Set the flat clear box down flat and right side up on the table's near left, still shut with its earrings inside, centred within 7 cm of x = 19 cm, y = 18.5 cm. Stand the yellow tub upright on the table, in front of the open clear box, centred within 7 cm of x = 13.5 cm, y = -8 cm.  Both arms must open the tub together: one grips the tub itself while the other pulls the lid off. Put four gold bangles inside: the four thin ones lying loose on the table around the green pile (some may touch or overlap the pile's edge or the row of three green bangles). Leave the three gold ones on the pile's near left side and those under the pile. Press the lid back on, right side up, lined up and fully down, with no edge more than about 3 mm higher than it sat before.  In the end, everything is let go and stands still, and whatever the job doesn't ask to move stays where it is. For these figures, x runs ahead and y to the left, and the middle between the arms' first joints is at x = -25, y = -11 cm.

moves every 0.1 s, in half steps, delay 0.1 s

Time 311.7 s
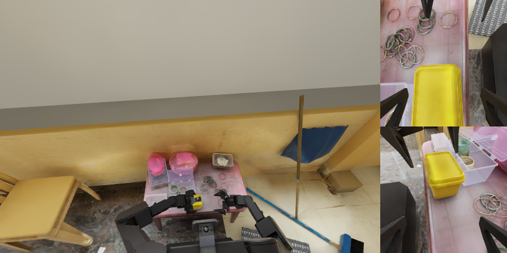C546 R539800352411543511512500599099e620759288 L508796351556579525512522403099e412738310

L497496508
L498498504
hold
hold
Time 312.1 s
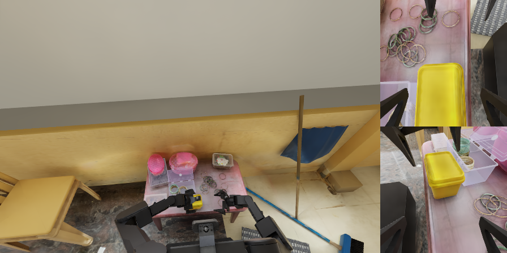C546 R539800352411543511512500599099e620759289 L507796352556579525512523403099e411737311

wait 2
R483512509500492502500 L498510504
R466524517500482502500 L493518507498498500500
R449534532498478504500 L491528507
R447538533498474504500 L498528502
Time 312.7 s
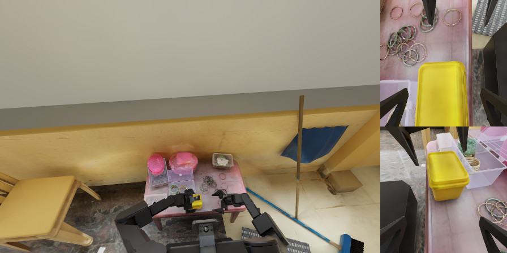C546 R534803354409542503503499600099e617759295 L506797353556579526513522403099e411737311

R470532521496484502500 L502522496
R469532513496490500500 L505522492
R459536508498490500500 L507524491
R444542501496492498500 L509524491
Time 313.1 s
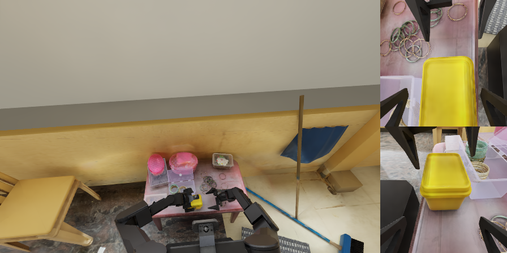C546 R526809357409540491490500599099e608758309 L504799356555579528515523404099e411737311

R434524502 L511520487
R448526493 L513516491
R461528490 L512514497
R466522493 L510512501
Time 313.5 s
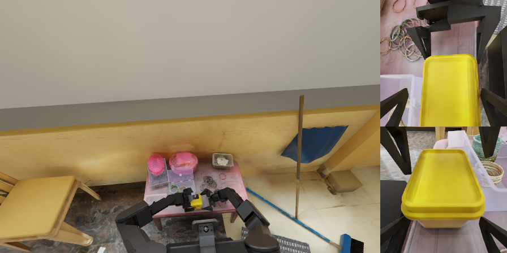C546 R515814357409540488487500599099e599759314 L504801357556579527515523404099e412737311

R470518493 L510510505
R484512497 L508510503
R496506500 L508510501
R504504502 L506510499
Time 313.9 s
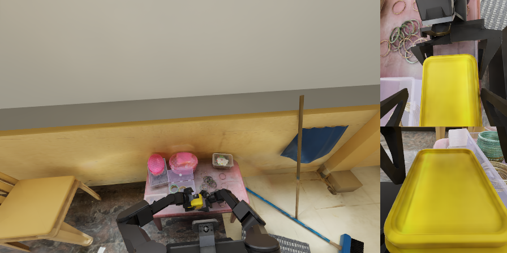C546 R509817356409540488487501599099e595761314 L505801357557578526514523404099e413738311

R504502502502500500460 L504510498
R504502502502500500460 L504508496
R504502500500500498460 L500508496
R502502496498500500460 L500508496
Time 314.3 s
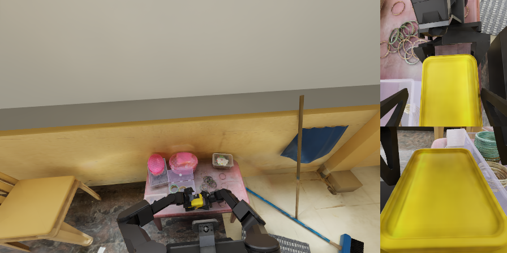C546 R509817358409540489488499599079e595761315 L505801357557578526513522403099e413738312

R502500496498500500460 L500508496
R502502496498500500460 L500506496
L500512498
R498500496 L500518500
L498524502
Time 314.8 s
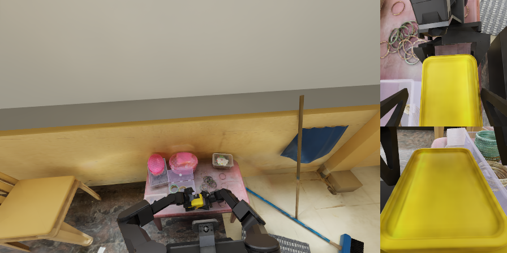C546 R510817358409540489488499599079e595761315 L506801358557578526513522403099e413738312

L498530502
L496528502
R496498498 L492534501499498506500
R496498498 L490540501499498508500
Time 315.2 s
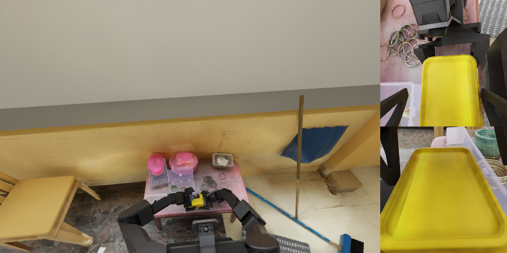C546 R510817358409541489488500599079e595760315 L507801358559577526513523403100e414738312

R494498497 L490540501499498508500
R494498497 L490540501495498508500
R494498497 L488542499493496507500
R494498497 L488540499485494507500
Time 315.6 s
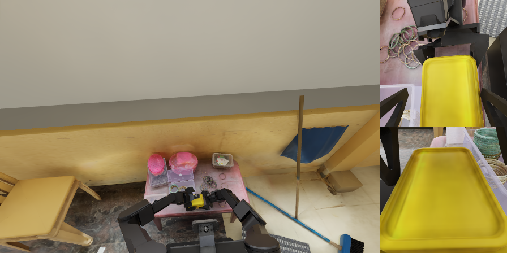C546 R511817358409541489488500599079e595760315 L507801358560576525511523403100e414738313

R494500497 L486540499479494506500
R494500495 L488536497479498506500
R494500495 L486532495478498504500
R494500495 L489526491476498504500
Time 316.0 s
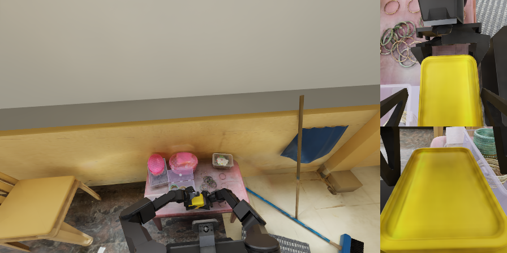C546 R511817358409541489488500599079e595760315 L507803359560578517512512401100e416737315

R494500495 L487522487478498504500
R494500495 L487518489488498505500
R494500497 L489516489494500503500
R494500497 L493514489
